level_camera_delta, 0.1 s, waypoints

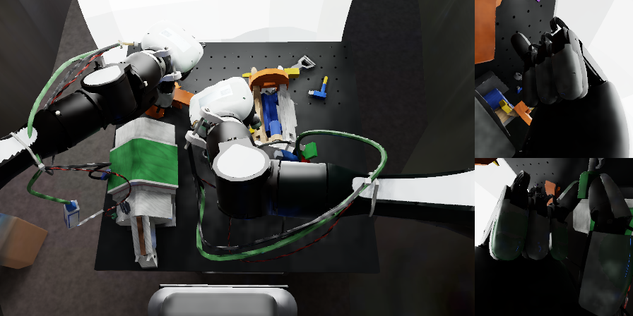R -33 584 263, -34 94 -5, 9 -2 -100, 7, tips 40 87 66, 43 57 73, 23 76 1, 39 72 -12, 53 71 -25. L -141 632 418, 22 97 -11, 43 0 90, 49, tips 32 -110 78, 36 -38 86, 15 -76 10, 30 -76 -4, 44 -76 -15. Camera 700, -2 92 39, 100 3 0

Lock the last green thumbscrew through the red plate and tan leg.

R503502500500499500493t500500500i500500500 L499500499500499499496t500500500i500500500
